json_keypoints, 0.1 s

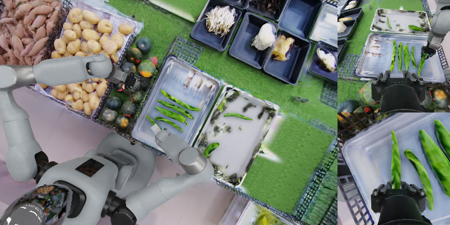R 328 -196 -58, 5 10 -99, 91 -42 0, 27. L 516 -4 227, 10 -56 -83, -99 -5 -9, 39. Camera 392 -215 1354, 6 2 -100, 44 -90 0
{"right": {"points": [322.4, -208.1, 61.5, 306.6, -185.8, -57.8, 349.6, -205.4, -57.7]}, "left": {"points": [504.2, 62.8, 326.5, 487.1, -5.5, 224.9, 545.8, -2.3, 230.0]}}

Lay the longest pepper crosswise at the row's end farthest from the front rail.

{"right": {"points": [322.6, -207.5, 61.2, 319.1, -190.7, -58.0, 337.3, -199.0, -58.0]}, "left": {"points": [504.2, 62.7, 326.6, 487.1, -5.5, 225.0, 545.9, -2.3, 230.2]}}
